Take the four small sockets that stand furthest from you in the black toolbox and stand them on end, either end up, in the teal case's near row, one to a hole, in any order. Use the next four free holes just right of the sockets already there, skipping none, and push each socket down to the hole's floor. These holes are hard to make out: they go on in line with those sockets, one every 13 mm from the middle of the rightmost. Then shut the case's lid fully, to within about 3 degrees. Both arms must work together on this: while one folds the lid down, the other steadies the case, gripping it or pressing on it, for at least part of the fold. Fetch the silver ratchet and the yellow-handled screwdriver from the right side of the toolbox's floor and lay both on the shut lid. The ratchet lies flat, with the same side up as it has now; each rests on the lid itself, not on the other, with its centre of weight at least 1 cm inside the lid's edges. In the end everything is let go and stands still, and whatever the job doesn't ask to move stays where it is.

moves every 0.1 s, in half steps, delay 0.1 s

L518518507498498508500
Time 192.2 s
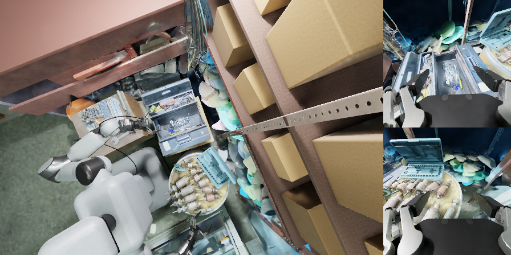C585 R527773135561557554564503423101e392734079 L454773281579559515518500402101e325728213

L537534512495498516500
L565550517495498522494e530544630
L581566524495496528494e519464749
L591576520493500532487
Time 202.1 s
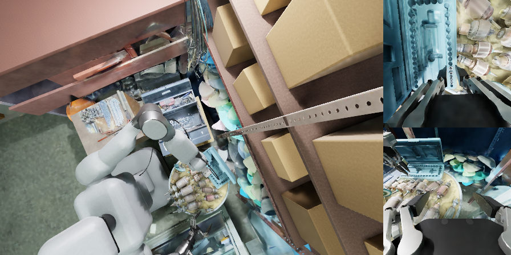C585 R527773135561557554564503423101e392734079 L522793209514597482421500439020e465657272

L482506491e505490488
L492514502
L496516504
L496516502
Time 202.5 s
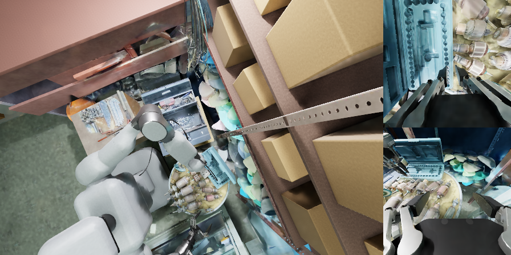C585 R527773135561557554564503423101e392734079 L520795209513597482421499439020e466657271

L500514500
L500512498
L500506498
hold
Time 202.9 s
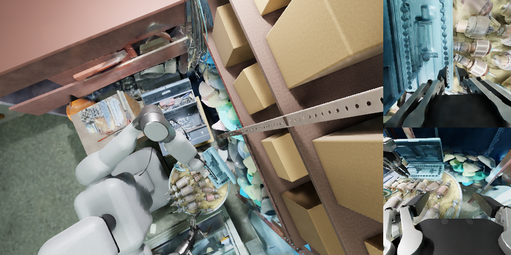C585 R527773135561557554564503423101e392734079 L520797209513597482421499439020e466657271

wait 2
L496472506500496500500
L491442512500492500500
L484444553500470496500
L476466591498448492500
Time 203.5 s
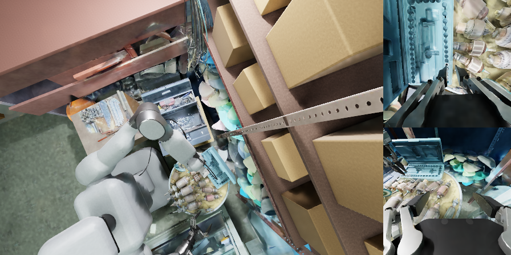C585 R527773135561557554564503423101e392734079 L519789213517597484428501431020e460654275

L461488606498442494506
L461492602498442494506e425492557
L463494600498442494507e425498553
L463494604500442494500
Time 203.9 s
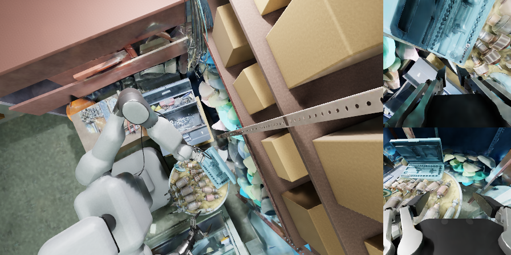C585 R527773135561557554564503423101e392734079 L513788233527596491460503408025e447653287

L463494602498442494500
L465494603498442492500
L467494605498442492505e412534548
L467494603498442494505e412540546
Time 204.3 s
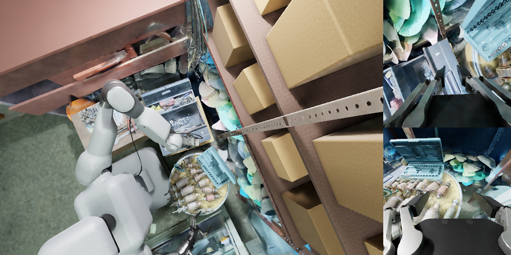C585 R527773135561557554564503423101e392734079 L506787255533594505502504400028e431655296

L469498601496440492506
L471502601498442492500
L469524609498442492505
L472544619498440492500e451560522
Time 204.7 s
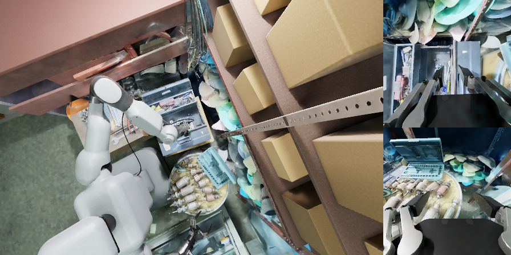C585 R527773135561557554564503423101e392734079 L499788279534592520549501413035e417664303

L475584611498452496500e477576517
L488612596498464496500
L493632572500480498500
L500640550500492500500
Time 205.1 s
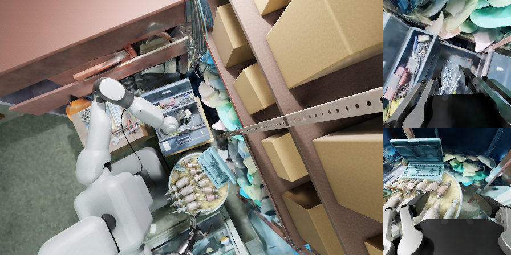C585 R527773135561557554564503423101e392734079 L497808298530591528571498429036e415678305

L496634534e532592493
L495624530e520596491
L493606518
L495586512
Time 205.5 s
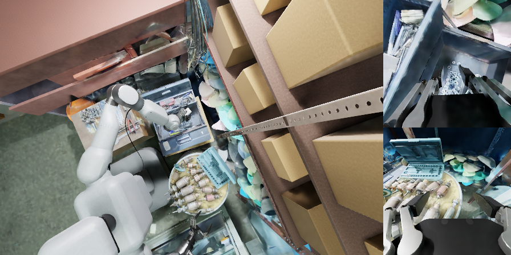C585 R527773135561557554564503423101e392734079 L496831303530591528571499430036e422692304

L500544510
L502514506
L508498502
L506498498
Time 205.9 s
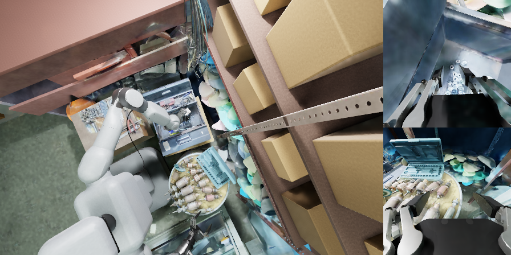C585 R527773135561557554564503423101e392734079 L495840304529591529571499430036e425698302

L504498498
L504498498
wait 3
L502510500500500500494
L504520502500500500494
L500526502500500502487
L498526502500500502490
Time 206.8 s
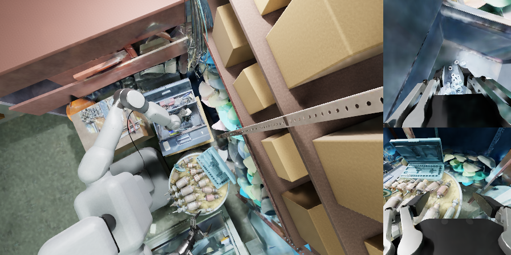C585 R527773135561557554564503423101e392734079 L496843304529591528571499430029e426700301

L498522500500500500494
L496520500
L496514502
L498508502
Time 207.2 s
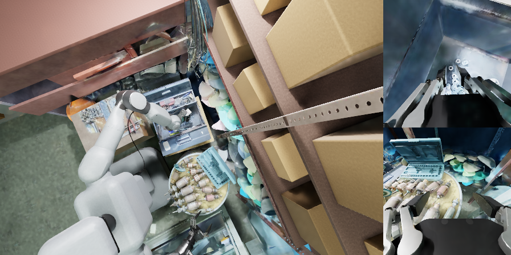C585 R527773135561557554564503423101e392734079 L496846304529591528571499430024e427702300

L500504502502500500494
L500504500500500500494
L498504500500500500488
L498502502500500500489
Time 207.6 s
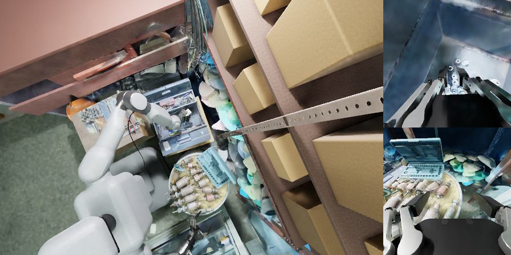C585 R527773135561557554564503423101e392734079 L496847304530591528571499430016e428703300

L498494502500500502491
L498484502500500502494
L498458502500500500495e473480513
L496440502500500500495e461470518
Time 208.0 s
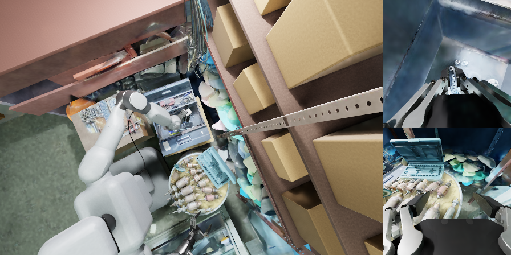C585 R527773135561557554564503423101e392734079 L496843304529591529571499430010e426700301

L502432494500500500504
L509432486
L506460490
L502486498
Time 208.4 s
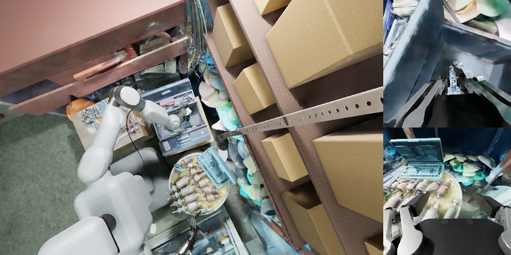C585 R527773135561557554564503423101e392734079 L497831303530591529571499430010e421695304

L494500500
L496500502
L496500502
L496500502
L496500502
L496500502
L496500502
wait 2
L500468496
L502434492500502500500
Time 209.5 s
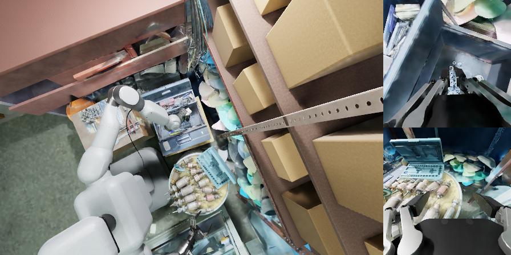C585 R527773135561557554564503423101e392734079 L496830303528591529571500430010e418691304

L503390476500520500500
L498362464500536502500
L496358450498548504500e391448511
L499364438500556504500e392468503
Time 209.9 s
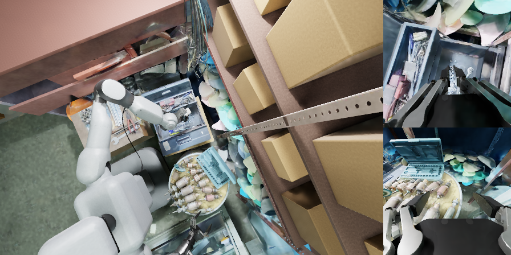C585 R527773135561557554564503423101e392734079 L494805297531593522552502415010e407681306

L510386420498556504500
L523404403498558504500
L533432389500560504500
L542454378500560504500
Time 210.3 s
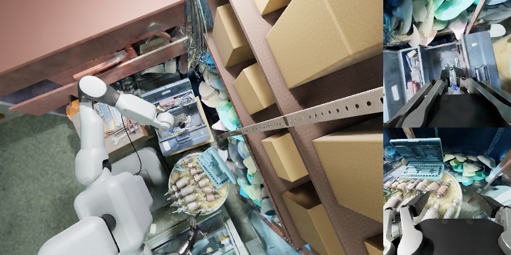C585 R527773135561557554564503423101e392734079 L497787280533594507512504401010e400675306

L549478360500560506500
L555490354500560506500
L555496350500562508500
L553498354502560508500
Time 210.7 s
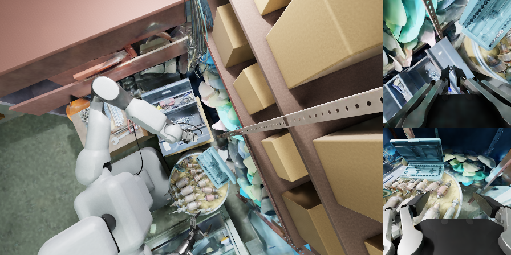C585 R527773135561557554564503423101e392734079 L507783251528596493467503406010e420669302

L555498354502558508500
L557498358502560508500e650442413
L556506368502556506500
L558514375502550504500
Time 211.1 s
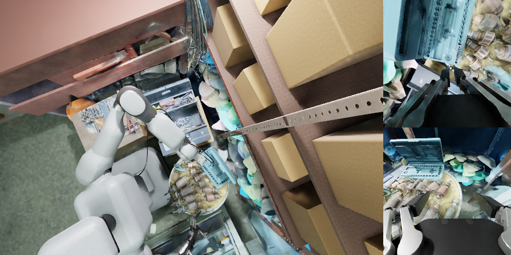C585 R527773135561557554564503423101e392734079 L516783224518597484434500425010e446663291

L542538410500530502500
L529558445500510500500e565516441
L511542478e536506464
L502516496
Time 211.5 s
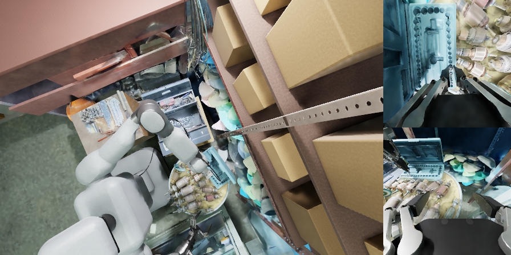C585 R527773135561557554564503423101e392734079 L523791208514597482421499439010e462664278

hold
hold
L502500496
L502500496
hold
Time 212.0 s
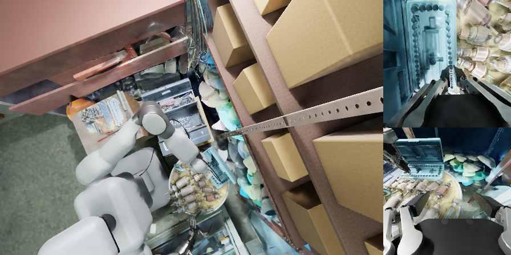C585 R527773135561557554564503423101e392734079 L524792208514597482421500439010e464664276

hold
L500508496500500502490
L502514496
L500516502e513480477
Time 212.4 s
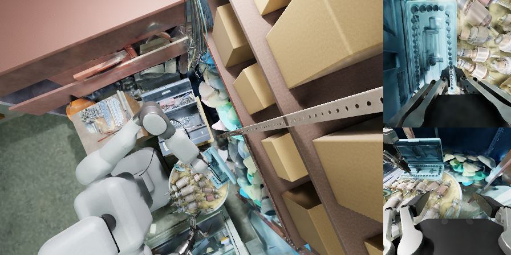C585 R527773135561557554564503423101e392734079 L524792207513597482421499439010e464664275

L496514506e511472474
L499508512
L500506506
L502506500
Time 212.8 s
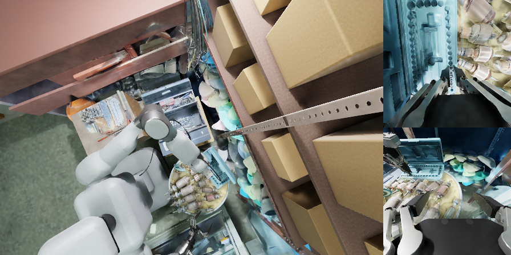C585 R527773135561557554564503423101e392734079 L524795207513597482421499439010e467661272

L502506498e509486482
L502506498e509484480
L502504502
hold
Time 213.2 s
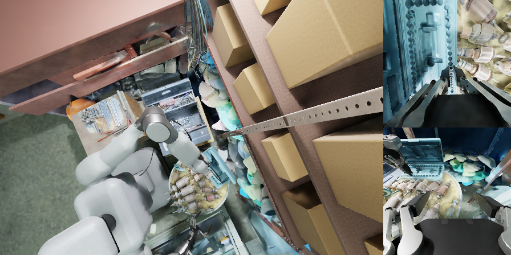C585 R527773135561557554564503423101e392734079 L524796207513598482421499439010e468660270

hold
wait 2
L502498500500500498514
L500498500500500498511
L498484500500500500509
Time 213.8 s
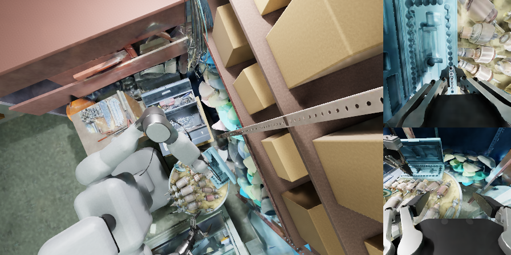C585 R527773135561557554564503423101e392734079 L525796207514597482421500439018e468660269

L496470500
L490476496
L480492489
L480506493e502492492
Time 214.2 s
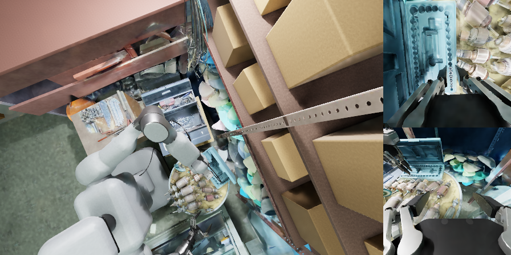C585 R527773135561557554564503423101e392734079 L523793206514597482421500439020e467658269

L488514499e504496492
L494516504
L496516504
L498514502
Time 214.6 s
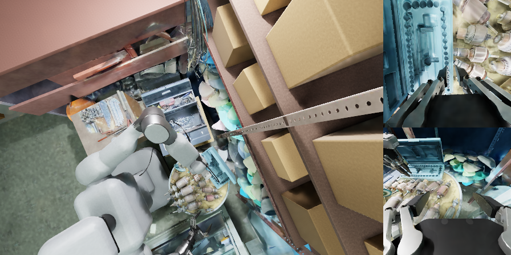C585 R527773135561557554564503423101e392734079 L522795206513597482421499439020e468658269

L500512500
L498508500
hold
L498502502
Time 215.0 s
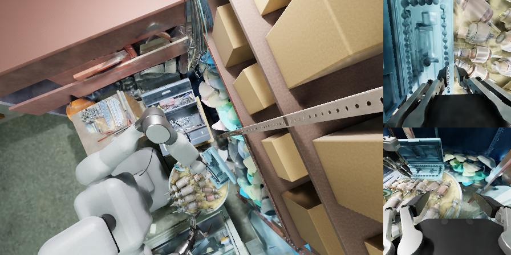C585 R527773135561557554564503423101e392734079 L522796206513597481421499438020e467657269

L498502502
L496502502
L496502502
L498502502
L498502502
L496502502
L496502502
L498502502
L498502502
L496502502
L494474506
L489444512500500498500
L479446565502490492500
L465468614505482486500
L449488646507476486508
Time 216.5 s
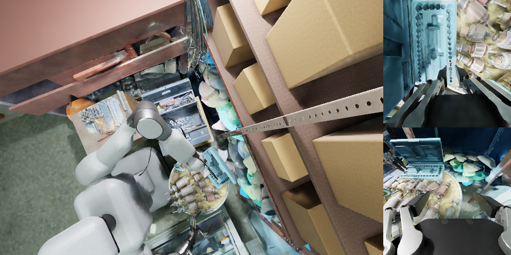C585 R527773135561557554564503423101e392734079 L520788218521597484426505433020e457652277

L445492648505476486508
L447494650505476484509
L449496654505474484505
L449500650505476486507
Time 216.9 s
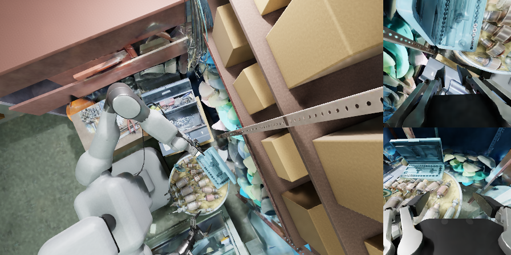C585 R527773135561557554564503423101e392734079 L510786250535594493440516422030e434651292

L451502652507476484505e363528558
L459530644505476486506e384552551
L462558632503478488500
L473596611502484492500
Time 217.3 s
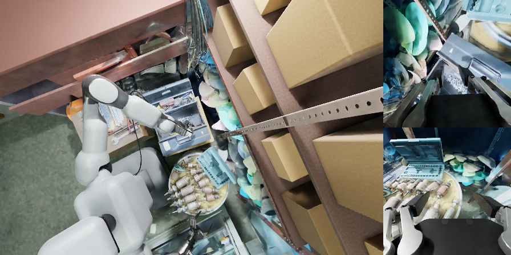C585 R527773135561557554564503423101e392734079 L503791279546589502455525414036e415658302

L480622591502488496500
L489636566502494500500e531598513
L498640548e538606508
L507630532
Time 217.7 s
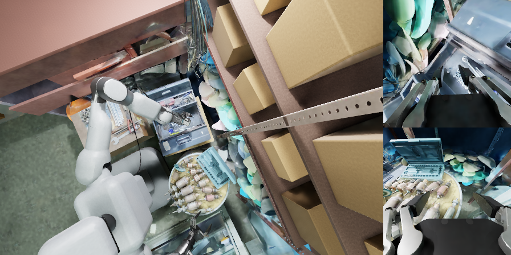C585 R527773135561557554564503423101e392734079 L502817293548588505460527412036e418674304

L509622526
L509602522
L505586520e521572489
L501546512e502544496
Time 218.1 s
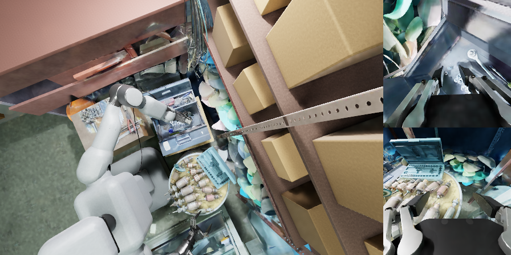C585 R527773135561557554564503423101e392734079 L504837298547588506460527413036e426689303

L500514504
hold
hold
hold
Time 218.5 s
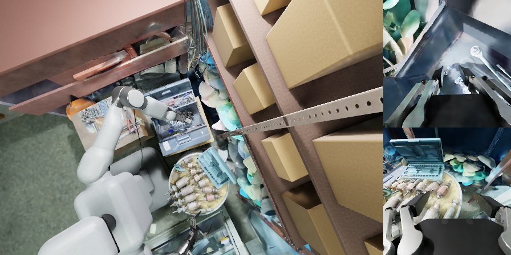C585 R527773135561557554564503423101e392734079 L504839298547588506460527412036e427693302

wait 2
L502512502500500500495
L506522504500500500495
L504526504
L502526506
L502522506
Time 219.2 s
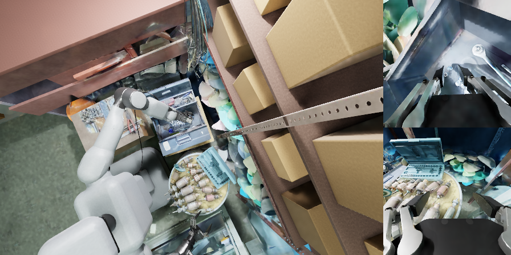C585 R527773135561557554564503423101e392734079 L505844299547588506460527413033e429696301

L500518504
L502512502
L500508500
L502504498498500500494
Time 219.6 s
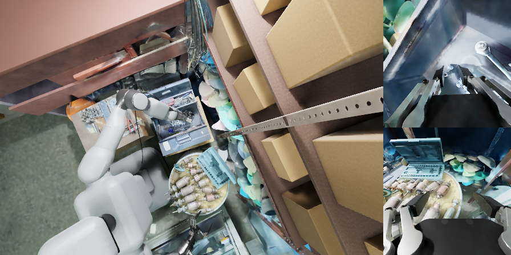C585 R527773135561557554564503423101e392734079 L505846300547588506460527413033e430698300

L500502498498500500494
L502502500500500500487
L500502498500500500487
L500502498500500500487
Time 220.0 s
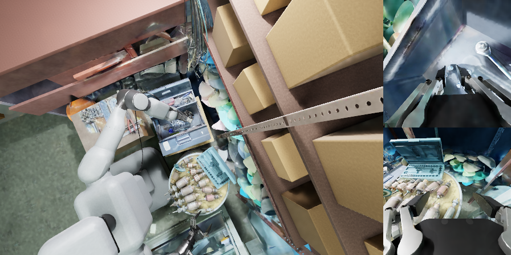C585 R527773135561557554564503423101e392734079 L506846300547588505459527413019e430698300

L498502500500498500489
L496494498500498500491
L496486494500500500493
L494462490500500500494
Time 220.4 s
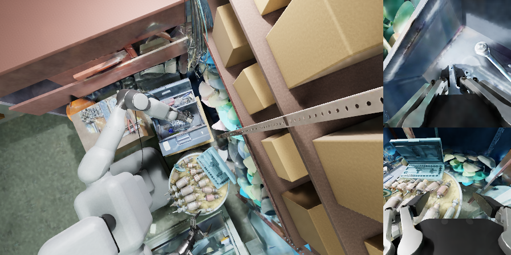C585 R527773135561557554564503423101e392734079 L505845299547588505460527413011e428697301

L491442488500500500495e459462520
L493434484498500500495e449460520
L495434484498498498504
L501460488
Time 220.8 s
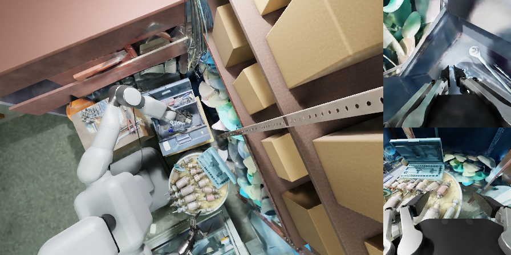C585 R527773135561557554564503423101e392734079 L503835298547588506460527413011e423691303

L500486494
L496500500
hold
hold
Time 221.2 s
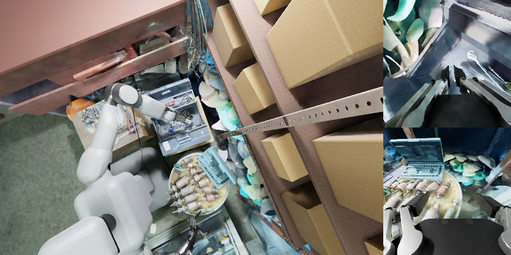C585 R527773135561557554564503423101e392734079 L504832296547588505460527412011e420688304

hold
hold
L494468494
L491438488
L491394472498506502500
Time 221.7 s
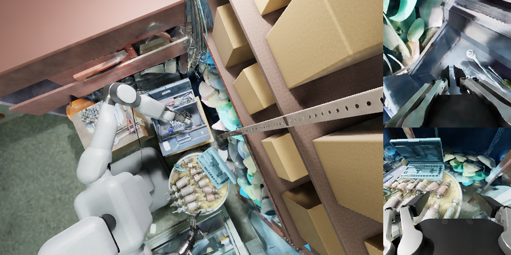C585 R527773135561557554564503423101e392734079 L502826296547588506460527412011e415684305

L488364459498510506500
L497346444496514506500e404440506
L501344426496518508500e412454500
L521368397494520508500
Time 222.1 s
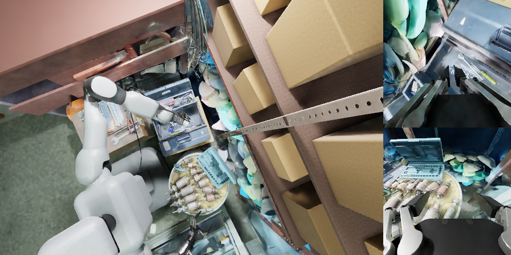C585 R527773135561557554564503423101e392734079 L498799287539592501450522416011e405672306

L538390370496524508500
L545436350495524512500
L553466340496522510500
L555488340497522512500
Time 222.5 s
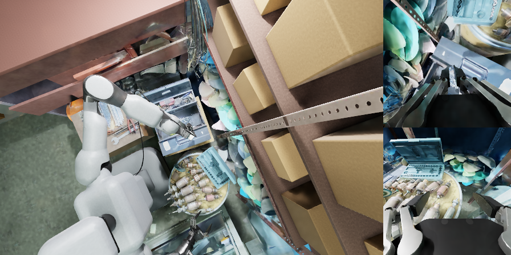C585 R527773135561557554564503423101e392734079 L507784259532595493437515424011e416665303

L554498338495522512500
L559498343496520510500
L557500344497518512500e648482415
L557506352498518510500e641480400
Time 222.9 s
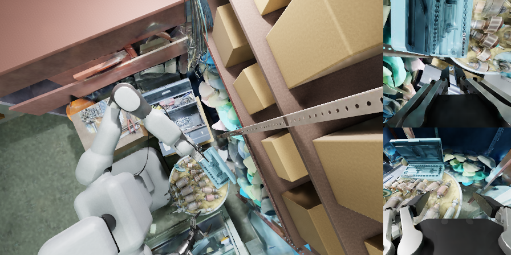C585 R527773135561557554564503423101e392734079 L517784226520597486426506433011e444664292

L560512365498516508500
L542538408498508506500
L527558443e563520441
L511542476e532506465
